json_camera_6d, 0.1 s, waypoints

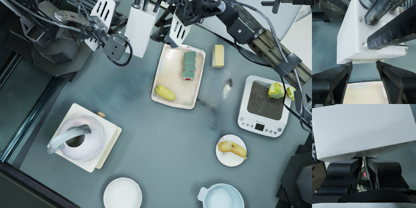R -91 -241 661, 57 -30 76, -51 60 61, 4. L -1 -213 667, -72 0 70, 33 -88 34, 40. Camera 766, -1 -18 -98
{"right": {"position": [-0.091, -0.241, 0.661], "rotation": [0.645, 0.739, -0.195, -0.507, 0.604, 0.615], "gripper": 0.004}, "left": {"position": [-0.001, -0.213, 0.667], "rotation": [-0.613, -0.474, -0.632, 0.330, -0.880, 0.340], "gripper": 0.040}}

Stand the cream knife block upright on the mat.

{"right": {"position": [-0.081, -0.259, 0.674], "rotation": [0.499, 0.837, -0.225, -0.583, 0.517, 0.627], "gripper": 0.003}, "left": {"position": [-0.021, -0.240, 0.662], "rotation": [-0.525, -0.531, -0.665, 0.449, -0.837, 0.313], "gripper": 0.040}}
